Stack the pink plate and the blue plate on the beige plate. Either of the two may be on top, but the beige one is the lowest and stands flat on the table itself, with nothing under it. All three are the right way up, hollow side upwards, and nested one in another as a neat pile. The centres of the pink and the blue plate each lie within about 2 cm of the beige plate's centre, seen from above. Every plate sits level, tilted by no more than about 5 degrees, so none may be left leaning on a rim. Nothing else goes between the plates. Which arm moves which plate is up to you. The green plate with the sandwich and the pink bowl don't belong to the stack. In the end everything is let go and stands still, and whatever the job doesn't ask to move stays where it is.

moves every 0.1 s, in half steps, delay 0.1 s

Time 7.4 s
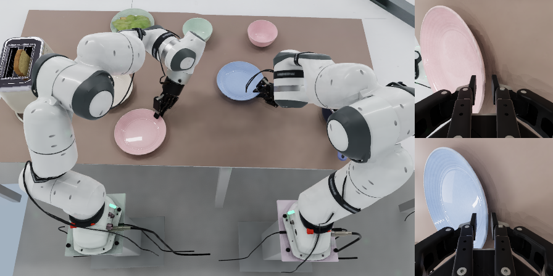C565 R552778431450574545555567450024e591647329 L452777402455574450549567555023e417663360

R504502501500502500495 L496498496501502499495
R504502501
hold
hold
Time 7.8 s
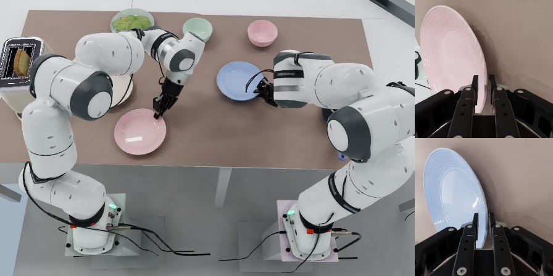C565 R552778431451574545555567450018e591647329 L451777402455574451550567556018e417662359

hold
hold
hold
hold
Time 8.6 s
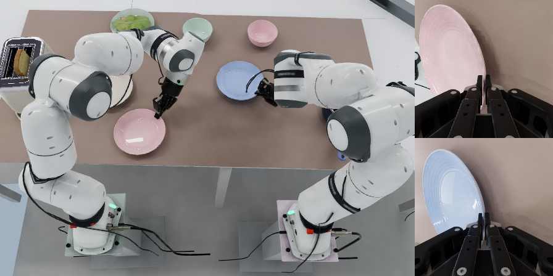C565 R552778432451574545555567450005e591647329 L451777402455575451550566555006e417662359

R500498500500500500495 L500500500499500501493
R500498500500500500495 L500500500499500501493
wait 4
R500486500 L500488500
R500474500 L500476500
R500452500 L501454501
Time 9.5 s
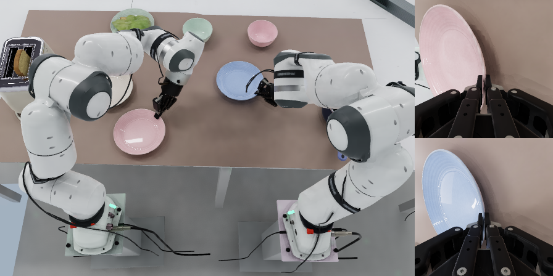C565 R552778432451574545555567450005e591647328 L451777401455574450550567555006e416662358

R500430497 L503434503
R500410494 L503418503
R500398489 L504406501
R503422480 L504426499
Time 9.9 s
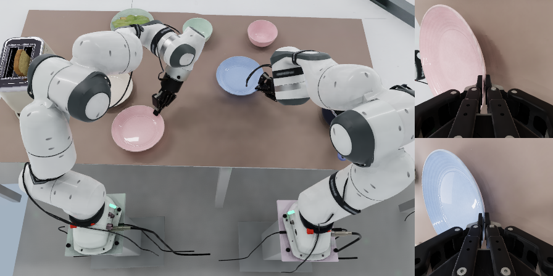C565 R552771434451575545556566450005e592646325 L451770402454573450549568554006e416661357

R504452473 L504452496
R507478470 L504476493
R508494472 L504490493
R507498476 L504494493
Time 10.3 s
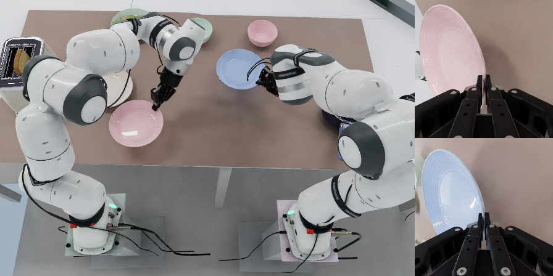C565 R551763434451574546555568451005e594645319 L451763403454574451550567555006e415659354

R505496480 L504494493
R504492482 L503494494
R503490486 L501494496
R501492490 L499494499
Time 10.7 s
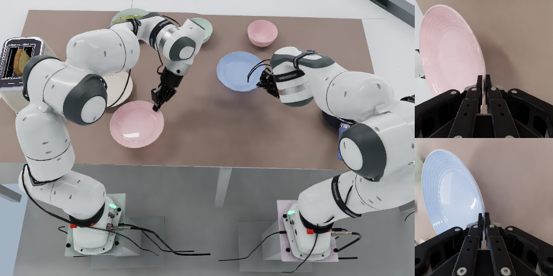C565 R552764432451575545555566450005e595645317 L452763402455574450550567555006e415659354

R501494496 L499494499
R500500500 L497496500
R499502504
R499504504
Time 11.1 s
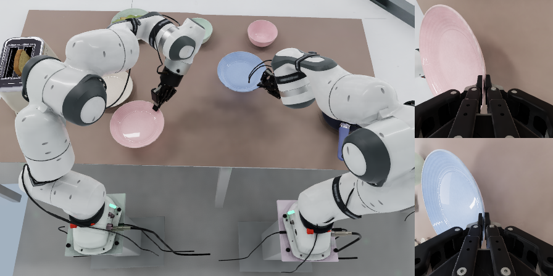C565 R552762431451574546555567450005e595645315 L452762402455574450550567555006e415658354

R499504504
R499504504
R499504504
R499504504
R497504503
R497504503
R497504503
R499504504
R499504504 L487496519501508499493
R499504504 L475494537501514499493
R497502506 L460490561503522500493
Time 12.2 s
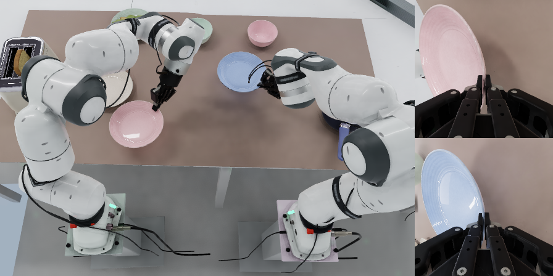C565 R552763431451574545555567450005e595645315 L451762402455574450551567554006e415658354

R497500506 L444490583503528503493
R499498504 L444490588504528504493
L446490592504530504493
L446494595504530504493
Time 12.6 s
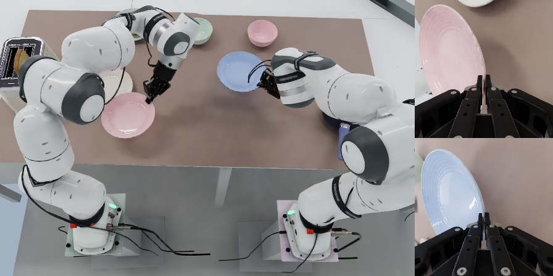C565 R552763431451575545555567450005e595645316 L443760410451575455558566548006e414658354

L451498592504530504493
L450504597504530504493
L447508600503530506493
L450512597503528506493
